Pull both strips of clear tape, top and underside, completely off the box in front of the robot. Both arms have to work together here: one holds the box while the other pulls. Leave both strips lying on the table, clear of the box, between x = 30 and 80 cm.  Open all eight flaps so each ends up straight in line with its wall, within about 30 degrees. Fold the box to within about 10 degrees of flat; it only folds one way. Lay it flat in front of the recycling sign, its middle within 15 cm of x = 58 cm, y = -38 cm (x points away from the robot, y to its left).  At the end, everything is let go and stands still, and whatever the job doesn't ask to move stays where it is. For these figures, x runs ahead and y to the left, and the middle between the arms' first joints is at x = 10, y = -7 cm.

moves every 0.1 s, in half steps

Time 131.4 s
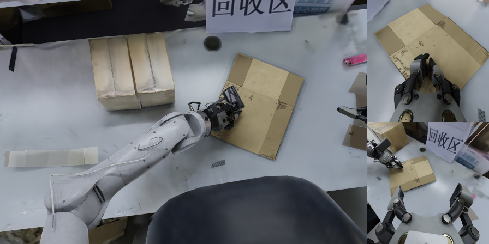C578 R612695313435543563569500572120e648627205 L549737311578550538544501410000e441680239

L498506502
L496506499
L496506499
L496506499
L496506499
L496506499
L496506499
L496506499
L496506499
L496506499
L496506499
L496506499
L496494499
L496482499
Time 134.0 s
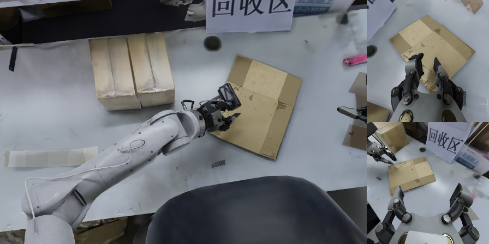C578 R612695313435543563569500572120e648627205 L543723307577552537543501410029e430677238

L484470501502500498533
L479468503502498498522e480500488
L482468501500498498506e480500486
L480468497
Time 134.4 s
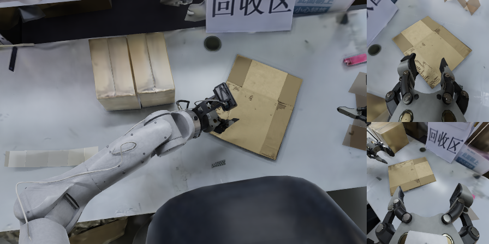C578 R612695313435543563569500572120e648627205 L539719306577552537543501410056e427677236

L480468499
L480468499
L487478502
L487476504503500496532
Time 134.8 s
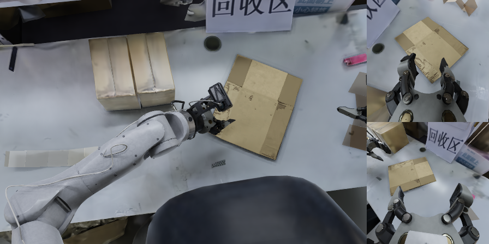C578 R612695313435543563569500572120e648627205 L536716305577552537543501410061e423675235

L484472501503500496532
L480468501502498498521
L480470499502498498505
L482468499
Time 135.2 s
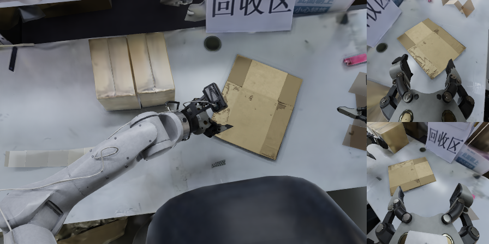C578 R612695313435543563569500572120e648627205 L532712303577551538543501410087e419674233

L480470499
L480468499
L487476502
L487476502502500498533
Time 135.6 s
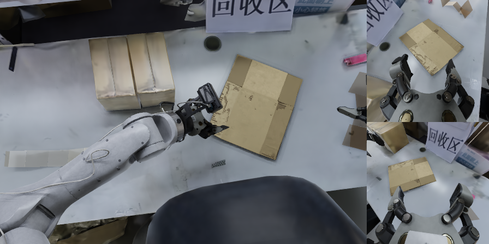C578 R612695313435543563569500572120e648627205 L529709302577551537543501410093e415672231

L484472499502500498533
L480468501502498498522
L480468499502498498506
L480468501
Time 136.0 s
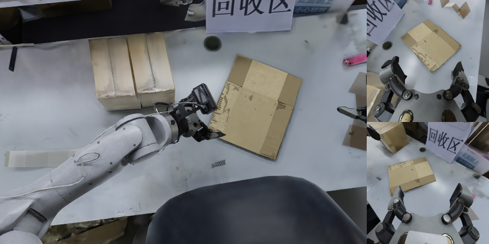C578 R612695313435543563569500572120e648627205 L525705300577551538543501410119e412671230

L480468501
L480466499
L488476500e493500491
L495484505e501504496
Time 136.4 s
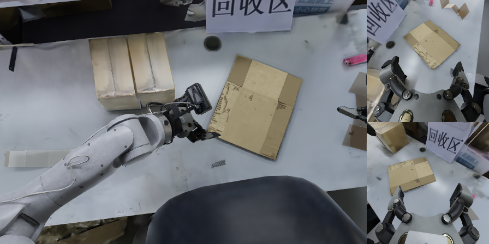C578 R612695313435543563569500572120e648627205 L522702299577551538544501410119e409669228

L501490504
L503488505
L503490505
L501490504
L501492504
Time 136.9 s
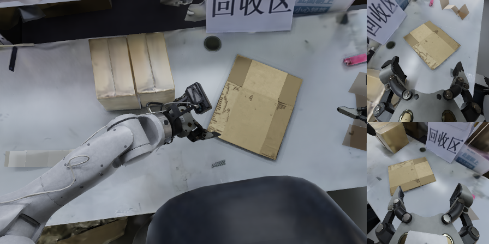C578 R612695313435543563569500572120e648627205 L522701300577551538544501410119e409670228

L502494502
L500496502
hold
hold
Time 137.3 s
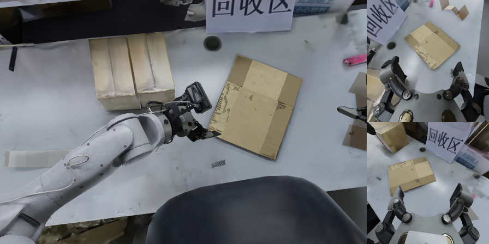C578 R612695313435543563569500572120e648627205 L522700300577550539544502410119e409669228

hold
hold
hold
hold
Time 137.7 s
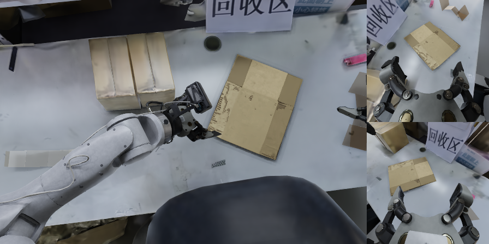C578 R612695313435543563569500572120e648627205 L522700300577550539544502410119e409669228

hold
hold
hold
hold
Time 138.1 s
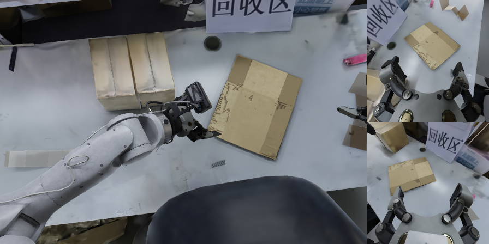C578 R612695313435543563569500572120e648627205 L522700300577550539544502410119e409669228

hold
hold
hold
hold
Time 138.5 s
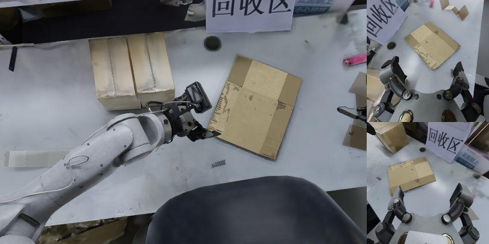C578 R612695313435543563569500572120e648627205 L522700300577550539544502410119e409669228

done
